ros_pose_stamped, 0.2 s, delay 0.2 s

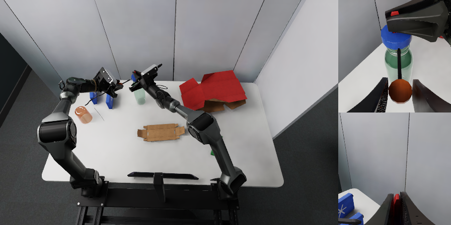R 512 142 251, 74 67 0, 67 -74 1, 5. L 446 220 239, 54 -62 -57, -76 -65 0, 24. Camera -158 -40 978, 51 1 -86, 2 -100 0
right_pose: {position: {x: 0.5115, y: 0.1423, z: 0.2507}, orientation: {x: -0.660, y: -0.257, z: -0.660, w: 0.252}}
right_gripper: {position: 0.0051}
left_pose: {position: {x: 0.4465, y: 0.2203, z: 0.2393}, orientation: {x: 0.805, y: -0.372, z: 0.421, w: 0.192}}
left_gripper: {position: 0.0241}

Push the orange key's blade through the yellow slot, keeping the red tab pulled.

right_pose: {position: {x: 0.5125, y: 0.1423, z: 0.2380}, orientation: {x: -0.664, y: -0.260, z: -0.656, w: 0.247}}
right_gripper: {position: 0.0000}
left_pose: {position: {x: 0.4465, y: 0.2204, z: 0.2394}, orientation: {x: 0.805, y: -0.372, z: 0.421, w: 0.192}}
left_gripper: {position: 0.0000}
